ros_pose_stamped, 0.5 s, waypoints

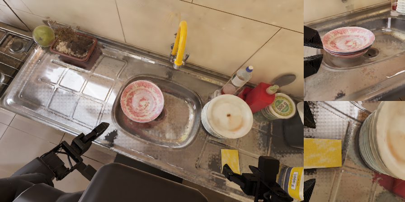R 253 -345 57, 42 13 -90, 28 -96 -1, 95. L 212 248 79, 78 -25 -58, -50 32 -80, 13. Camera 168 12 822, 29 11 -95, 34 -94 0
right_pose: {position: {x: 0.2534, y: -0.3453, z: 0.0567}, orientation: {x: -0.965, y: -0.137, z: -0.221, w: 0.035}}
right_gripper: {position: 0.0946}
left_pose: {position: {x: 0.2120, y: 0.2479, z: 0.0787}, orientation: {x: -0.467, y: 0.757, z: -0.348, w: 0.298}}
left_gripper: {position: 0.0134}

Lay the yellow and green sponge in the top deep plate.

right_pose: {position: {x: 0.2598, y: -0.3422, z: 0.0001}, orientation: {x: -0.964, y: -0.142, z: -0.221, w: 0.034}}
right_gripper: {position: 0.0576}
left_pose: {position: {x: 0.2118, y: 0.2479, z: 0.0788}, orientation: {x: -0.467, y: 0.757, z: -0.348, w: 0.298}}
left_gripper: {position: 0.0141}
